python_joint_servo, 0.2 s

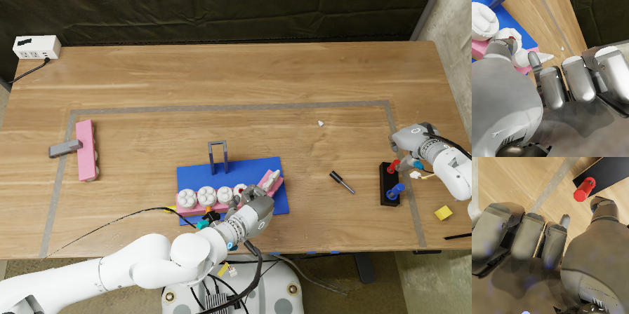R joints -74 -68 16 -103 -40 12 42, 506 -460 114, -3 -26 -97, -99 12 0, 37, tips -66 -141 228, -62 -188 229, -31 -146 129, -10 -149 126, 9 -156 117. L joints 24 49 67 -141 104 -25 -39, 413 -38 143, 84 19 -50, 24 -97 3, 20, tips -49 150 216, -48 178 218, -20 149 122, 1 151 118, 20 157 110. Camera 107 0 1036, 42 -2 -91, -6 -100 0
right.servo_j([-1.291, -1.182, 0.273, -1.803, -0.690, 0.209, 0.727])
right.gripper.move(0.037)
right.move_thumb(-0.066, -0.141, 0.228)
right.move_index(-0.062, -0.188, 0.229)
right.move_middle(-0.031, -0.146, 0.129)
right.move_ring(-0.010, -0.149, 0.126)
right.move_little(0.009, -0.156, 0.117)
left.servo_j([0.425, 0.857, 1.176, -2.459, 1.819, -0.436, -0.673])
left.gripper.move(0.020)
left.move_thumb(-0.049, 0.150, 0.216)
left.move_index(-0.048, 0.178, 0.218)
left.move_middle(-0.020, 0.149, 0.122)
left.move_ring(0.001, 0.151, 0.118)
left.move_little(0.020, 0.157, 0.110)

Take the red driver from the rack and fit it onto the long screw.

right.servo_j([-1.260, -1.201, 0.228, -1.690, -0.689, 0.344, 0.623])
right.gripper.move(0.040)
right.move_thumb(-0.065, -0.141, 0.228)
right.move_index(-0.062, -0.187, 0.229)
left.gripper.move(0.023)
